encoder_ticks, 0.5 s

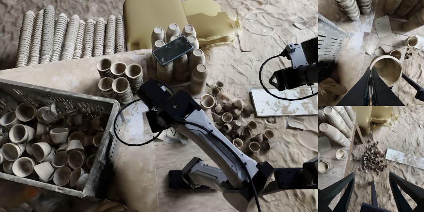R joints 24 78 83 -66 3 5, 300 -89 240, 48 15 -87, 31 -95 1, 77. L joints 44 62 72 -82 8 23, 161 331 212, 31 10 -94, 34 -94 1, 5. Camera -140 333 914, 45 1 -89, -1 -100 -2
2316,2932,2994,1302,2082,2100,77,2546,2756,2862,1116,2141,2304,5

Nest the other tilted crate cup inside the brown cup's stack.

2316,2932,2994,1302,2082,2100,78,2246,2564,2555,1262,2177,2084,0
